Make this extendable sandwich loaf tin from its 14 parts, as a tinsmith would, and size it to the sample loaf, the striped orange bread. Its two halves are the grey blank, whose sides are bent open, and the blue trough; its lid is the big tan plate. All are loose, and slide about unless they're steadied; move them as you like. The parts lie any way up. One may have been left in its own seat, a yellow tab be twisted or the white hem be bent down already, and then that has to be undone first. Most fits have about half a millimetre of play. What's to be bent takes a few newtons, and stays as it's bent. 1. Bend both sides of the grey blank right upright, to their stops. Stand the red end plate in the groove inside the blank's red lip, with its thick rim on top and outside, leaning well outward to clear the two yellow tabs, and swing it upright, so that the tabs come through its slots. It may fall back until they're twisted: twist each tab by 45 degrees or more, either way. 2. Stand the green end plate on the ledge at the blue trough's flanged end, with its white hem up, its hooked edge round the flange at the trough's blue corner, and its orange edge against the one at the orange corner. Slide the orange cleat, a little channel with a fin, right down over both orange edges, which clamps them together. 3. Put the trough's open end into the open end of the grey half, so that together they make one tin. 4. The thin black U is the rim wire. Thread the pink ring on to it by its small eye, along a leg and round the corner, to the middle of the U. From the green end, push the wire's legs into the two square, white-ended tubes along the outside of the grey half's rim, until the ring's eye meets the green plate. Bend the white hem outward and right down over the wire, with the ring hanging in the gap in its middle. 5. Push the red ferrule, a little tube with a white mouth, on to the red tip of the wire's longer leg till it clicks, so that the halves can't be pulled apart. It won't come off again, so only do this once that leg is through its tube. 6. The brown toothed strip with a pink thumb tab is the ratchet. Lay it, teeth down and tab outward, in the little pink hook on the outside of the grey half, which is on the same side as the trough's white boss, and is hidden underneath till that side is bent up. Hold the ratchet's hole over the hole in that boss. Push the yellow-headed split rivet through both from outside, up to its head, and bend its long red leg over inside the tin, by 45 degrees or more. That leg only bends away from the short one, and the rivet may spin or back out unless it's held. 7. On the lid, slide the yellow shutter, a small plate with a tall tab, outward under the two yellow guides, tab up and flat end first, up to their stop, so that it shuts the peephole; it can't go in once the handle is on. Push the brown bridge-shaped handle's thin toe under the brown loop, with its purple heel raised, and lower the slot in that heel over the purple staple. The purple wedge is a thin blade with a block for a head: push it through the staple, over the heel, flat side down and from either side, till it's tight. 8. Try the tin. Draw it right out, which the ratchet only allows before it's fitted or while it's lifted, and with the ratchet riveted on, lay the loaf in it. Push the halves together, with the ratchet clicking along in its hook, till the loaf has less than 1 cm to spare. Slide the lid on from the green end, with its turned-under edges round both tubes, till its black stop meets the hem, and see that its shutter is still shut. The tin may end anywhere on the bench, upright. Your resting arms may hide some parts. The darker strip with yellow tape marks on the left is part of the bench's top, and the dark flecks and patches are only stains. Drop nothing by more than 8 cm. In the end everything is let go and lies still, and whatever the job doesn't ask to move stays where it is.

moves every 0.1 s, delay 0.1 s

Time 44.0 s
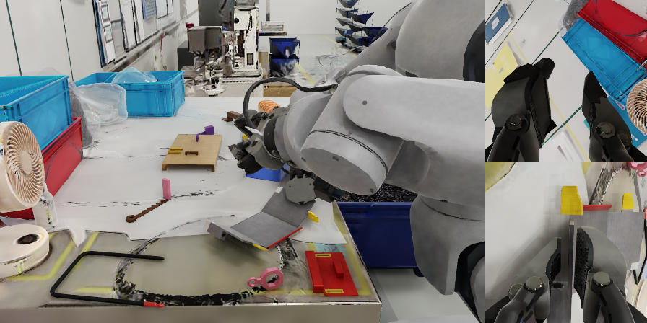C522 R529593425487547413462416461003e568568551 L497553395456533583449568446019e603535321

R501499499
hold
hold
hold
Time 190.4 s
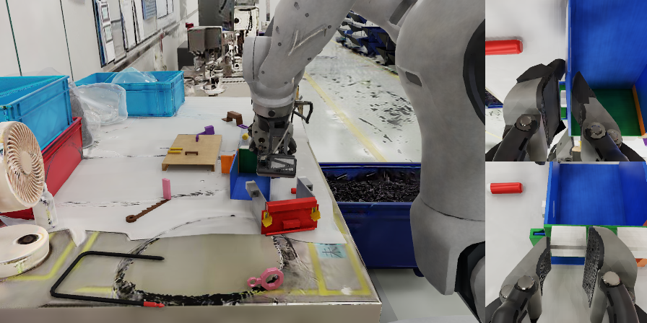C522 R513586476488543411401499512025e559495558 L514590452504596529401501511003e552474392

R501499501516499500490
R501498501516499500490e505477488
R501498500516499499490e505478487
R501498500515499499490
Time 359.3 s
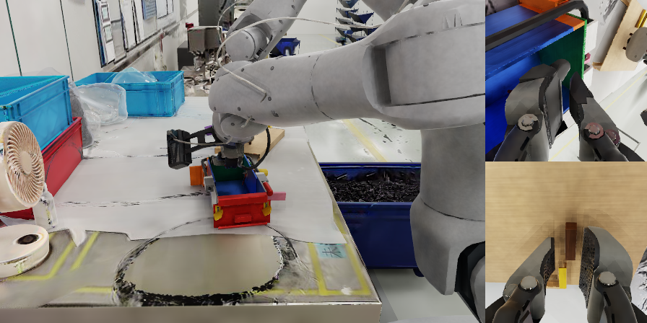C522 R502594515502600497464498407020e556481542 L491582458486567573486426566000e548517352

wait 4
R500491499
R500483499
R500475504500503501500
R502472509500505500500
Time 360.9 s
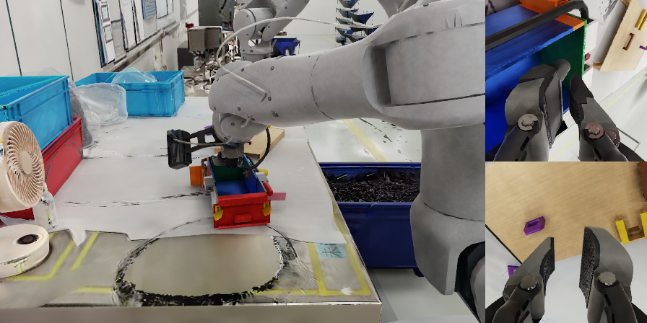C522 R509583534500600496424497435020e569472548 L491582458486567573486426566000e548517352

R509498530501519500507
R510499529500519500507e508491495
R511500528500519500506e505489490
R511499532502519499500
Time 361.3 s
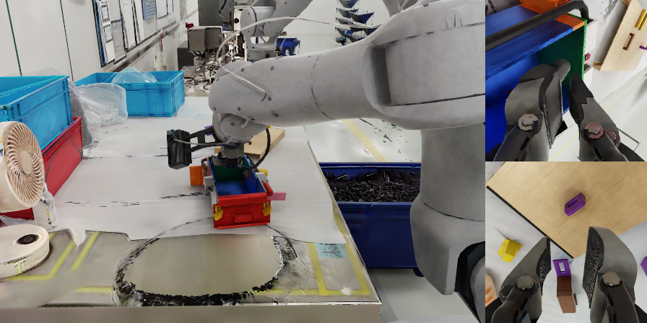C522 R512583545499600496409497458026e572470548 L491582458486567573486426566000e548517352

R510498530501518500500
R509498529501519500500
R509499527500518500500e500494490
R508500523500514500500e496494486
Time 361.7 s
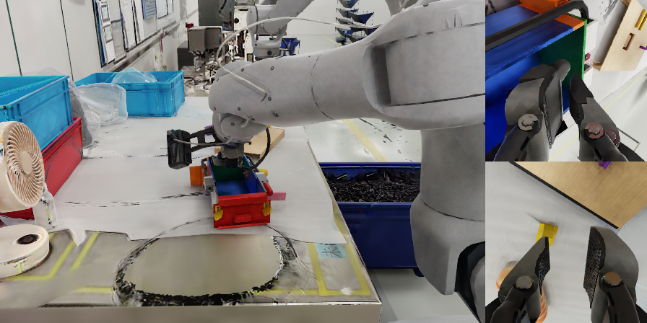C522 R516582555498600495401497484027e574467546 L491582458486567573486426566000e548517352

R507499521502511499500
R505500512501507499500
R504500510501506499500
R504500509500506500500e495498491
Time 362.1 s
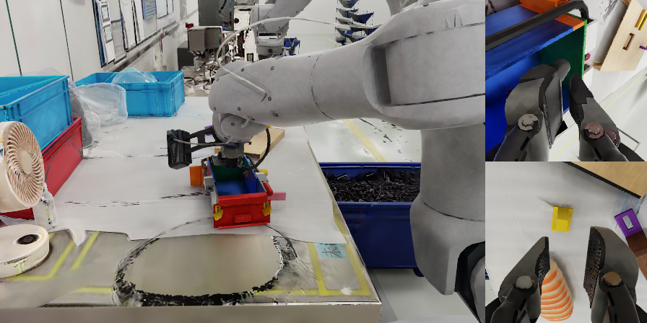C522 R518582561498600497400498495027e573466543 L491582458486567573486426566000e548517352

R504500510500506500500e494498489
R504501510501505499500
R503501508501504499500
R503501506500504499500
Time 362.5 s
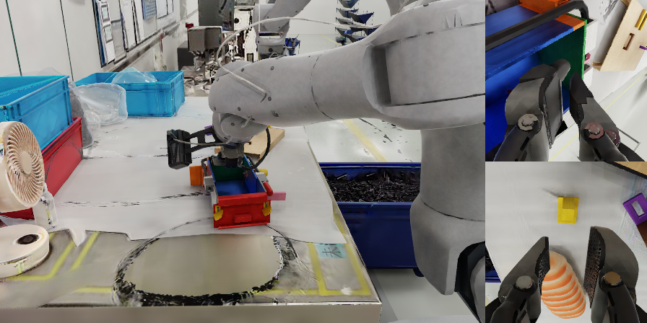C522 R519582564497600497400497503027e572466541 L491582458486567573486426566000e548517352

R503500507500504500500
R503500507501504500500e495499492
R503501504e495499491
R503501502
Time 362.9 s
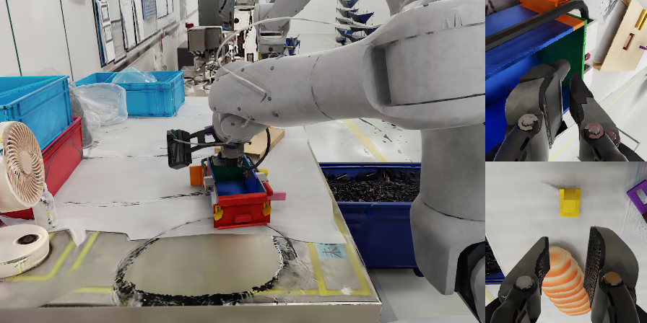C522 R519581566497600498400497507027e571465540 L491582458486567573486426566000e548517352

R502502500
hold
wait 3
R500512499
R499522499
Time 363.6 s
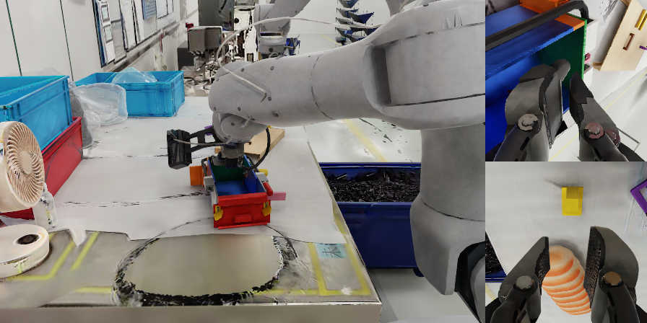C522 R519583566497600498400497508027e570466539 L491582458486567573486426566000e548517352

R501524498499499499500
R500517497
R499514499
R499513499
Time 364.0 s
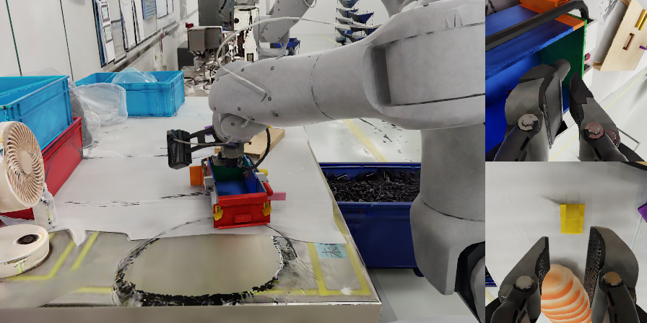C522 R519590566498600498400498507027e566469541 L491582458486567573486426566000e548517352

R500511499
R499509499
R499507499
R499506499
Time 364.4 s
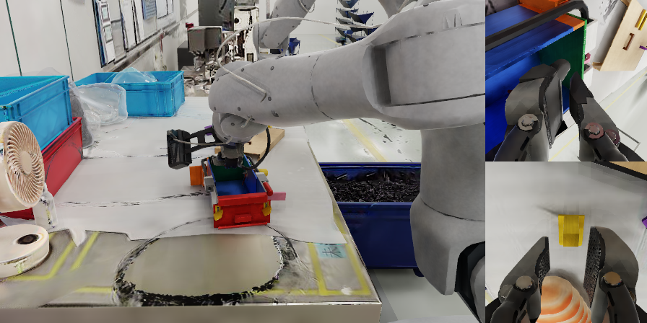C522 R520594565498600498400498507027e564472542 L491582458486567573486426566000e548517352

R499506499
R499506500
R500507500
R499504499500500500473
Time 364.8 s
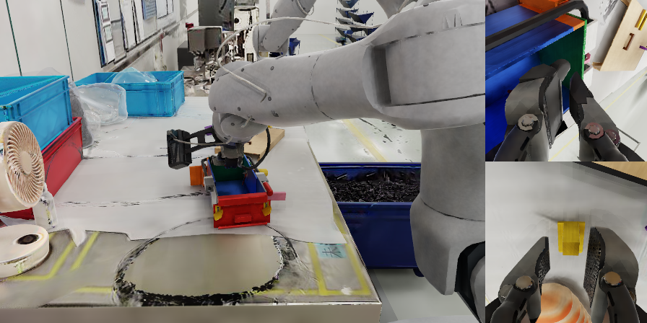C522 R520596566498600498400498507027e563473542 L491582458486567573486426566000e548517352

R499502499500500500473e497501497
R499500499500500500485
R500500500500500500489
R500500500500500500490
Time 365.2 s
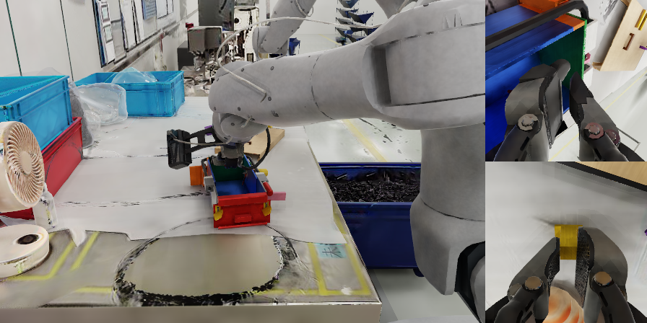C522 R519597565498600498400498507012e563472541 L491582458486567573486426566000e548517352

R500500500500500500490
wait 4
R500484499500499500490
R499468497500497500490
R495465490500492501490
R493471483500487501490
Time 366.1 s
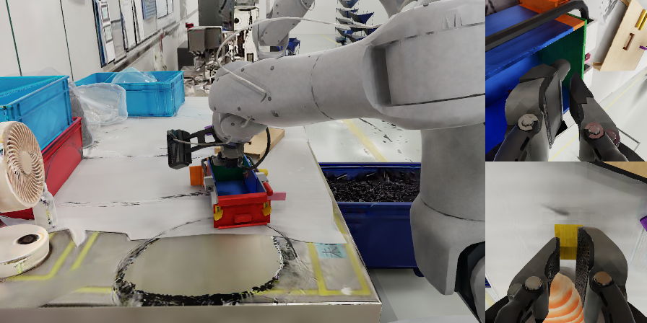C522 R519588564498600497400498501012e566469539 L491582458486567573486426566000e548517352

R492478476500483500490
R491480473500481501490
R491485472500480501490
R491488472500480501490
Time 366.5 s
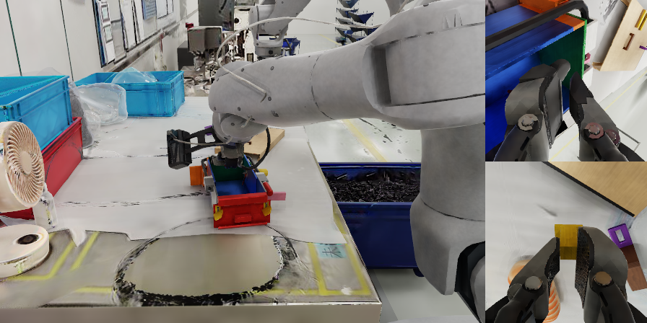C522 R517581554499600497403499476012e570465536 L491582458486567573486426566000e548517352

R491491471499480500490
R491493471499480500490
R491495472500480501490e498497487
R492495472500480501490e497497487
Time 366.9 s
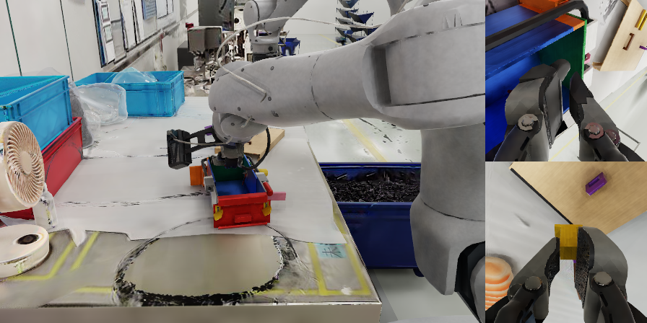C522 R513578544499600496414498449012e570463532 L491582458486567573486426566000e548517352

R493497472500480500490
R492498472500480500490
R492500472500480500490
R492500472500480500490
